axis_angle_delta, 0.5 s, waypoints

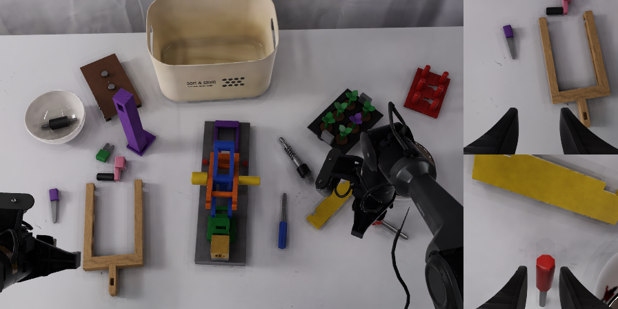R 343 -260 51, -7 -11 -99, 87 -48 -1, 25. L 253 272 185, 47 -5 -88, -10 -100 0, 32. Camera -3 -4 968, 45 -1 -89, -3 -100 0

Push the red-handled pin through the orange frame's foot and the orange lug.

right position: 0.1 0.0 -0.8; rotation: 0.76 -0.50 -0.42 0.5; gripper: 2.5
left rotation: 0.53 0.70 -0.49 0.1; gripper: 3.2
